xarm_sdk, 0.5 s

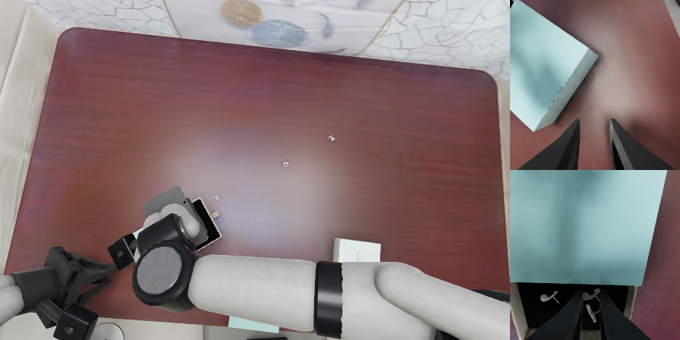R 350 174 34, -1 -1 -100, 88 47 -1, 12. L 266 313 54, 0 -53 -85, -86 44 -27, 23. Camera 347 67 590, 17 -5 -98, -6 -100 4
right.set_servo_cartesian([349.8, 174.3, 34.5, -179.5, 0.2, 118.2])
right.set_gripper_position(116)
left.set_servo_cartesian([266.1, 312.7, 54.3, -162.2, -26.8, -125.2])
left.set_gripper_position(215)

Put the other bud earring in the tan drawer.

right.set_servo_cartesian([351.0, 175.2, 36.3, -179.7, 0.2, 118.3])
right.set_gripper_position(223)
left.set_servo_cartesian([268.2, 312.7, 56.0, -162.0, -26.7, -125.3])
left.set_gripper_position(227)
